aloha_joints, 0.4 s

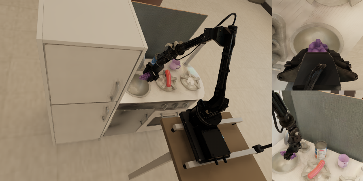R joints 12 36 26 35 31 57, 290 106 64, -5 26 -96, -97 -25 -2, 38. Camera -195 502 700, 49 -39 -78, -21 -92 32
[0.218, 0.637, 0.455, 0.613, 0.538, 0.993, 0.74]

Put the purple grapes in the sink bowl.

[0.282, 0.825, 0.384, 0.773, 0.426, 0.917, 0.00]
